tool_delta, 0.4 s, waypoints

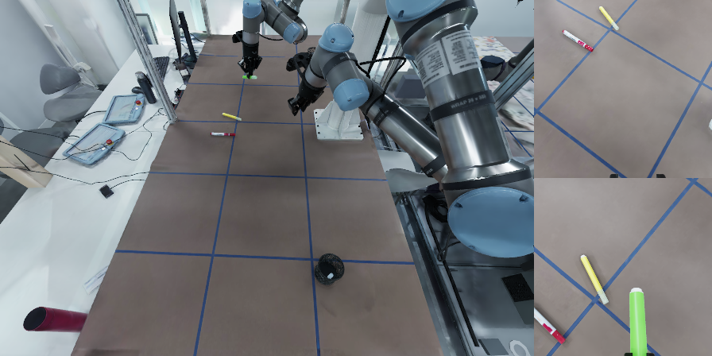R -92 641 1106, -9 99 6, 79 4 61, 14. L 114 532 684, -17 93 33, 84 -3 54, 34. Camera 923, 0 82 58, 100 0 0

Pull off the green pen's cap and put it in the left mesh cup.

R435520370499477512486 L664560464498525506501
